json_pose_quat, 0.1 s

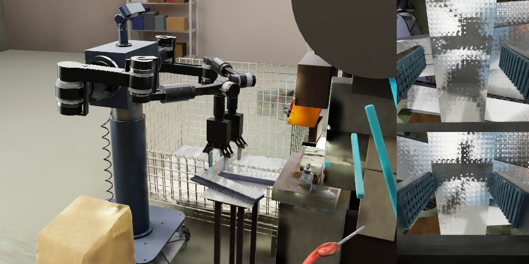R 422 -6 88, 0 -1 -100, 99 -16 0, 60. L 441 114 84, -1 0 -100, 99 -15 -1, 76. Camera 942 -1680 880, -32 88 -34, 94 34 0
{"right": {"position": [0.422, -0.006, 0.088], "rotation": [0.002, 0.762, 0.648, -0.003], "gripper": 0.060}, "left": {"position": [0.441, 0.114, 0.084], "rotation": [0.002, -0.760, -0.650, 0.004], "gripper": 0.076}}

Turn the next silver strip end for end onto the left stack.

{"right": {"rotation": [0.003, 0.764, 0.646, -0.003], "gripper": 0.046}, "left": {"gripper": 0.046}}
